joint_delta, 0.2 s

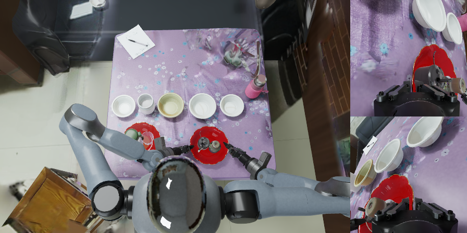R joints -77 -3 -26 117 110 27 -20, 286 -264 33, 66 53 -53, 4 -73 -68, 11. L joints 162 59 -76 -127 -143 -40 -18, 269 -88 34, 34 -63 -70, 3 -73 68, 11. Camera 14 2 1330, 31 0 -95, 0 -100 0

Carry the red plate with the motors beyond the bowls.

R500499500502500500501489 L501499500500499497500489
